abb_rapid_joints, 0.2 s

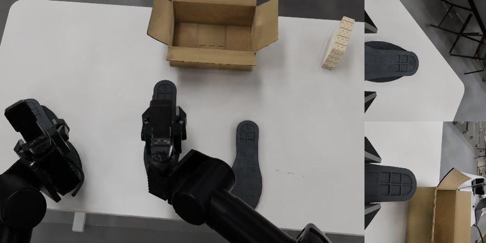R joints -38 -4 65 -79 -58 20 -56, 532 108 111, 83 14 -55, 17 -99 1, 57. L joints 4 21 5 -119 69 43 76, 431 375 129, 51 49 -71, 69 -72 0, 78. Camera 142 6 1094, 36 5 -93, 15 -99 0
T_ROB_R: MoveAbsJ [-37.8,-4.3,64.6,-78.8,-57.9,20.3,-55.7], vmax, fine, tool0;
T_ROB_R: g_MoveTo 56.6;
T_ROB_L: MoveAbsJ [4.0,20.8,5.0,-118.7,68.7,42.7,76.3], vmax, fine, tool0;
T_ROB_L: g_MoveTo 78.5;

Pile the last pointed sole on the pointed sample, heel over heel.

T_ROB_R: MoveAbsJ [-38.2,-3.7,66.7,-76.5,-58.5,17.7,-55.4], vmax, fine, tool0;
T_ROB_R: g_MoveTo 26.4;
T_ROB_L: g_MoveTo 79.4;
